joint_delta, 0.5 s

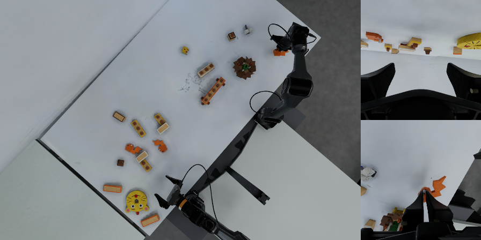R joints -59 100 -77 2 67 17, 188 -589 81, 0 1 -100, -96 -27 0, 6. L joints 4 3 0 5 25 -10, 170 319 91, 88 12 -46, -18 98 -7, 100. Camera 284 52 1340, 3 -3 -100, -75 -66 0

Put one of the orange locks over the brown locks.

R534462506500515301494 L500500500500500500501
